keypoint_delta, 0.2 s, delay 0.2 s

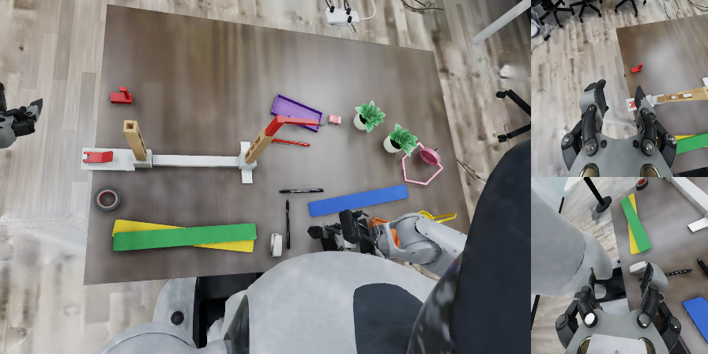R 306 717 23, -90 42 -8, 12 43 89, 84. L -300 605 275, 10 56 82, 99 0 -12, 47. Camera 875, 25 94 25, 97 -26 0

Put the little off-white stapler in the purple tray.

R482533492526559491519517516 L500500500505500500496500500
